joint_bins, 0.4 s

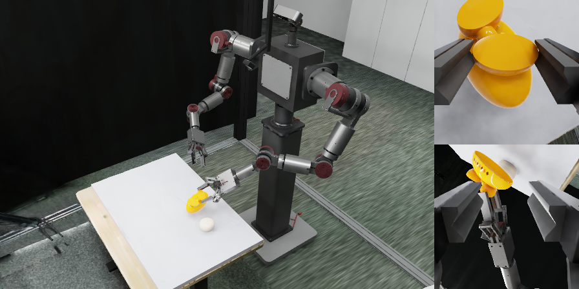R joints 105 -88 -80 -63 74 56 54, 432 -74 137, 41 82 -39, -82 16 -54, 41. L joints 62 89 -55 -73 -13 42 -50, 534 116 117, 56 -53 -64, -20 -83 52, 51. Camera 1247 1303 1346, -46 -68 -56, -83 56 0

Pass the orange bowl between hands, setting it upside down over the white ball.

128 128 128 128 128 128 128 128 115 124 162 140 167 144 153 32
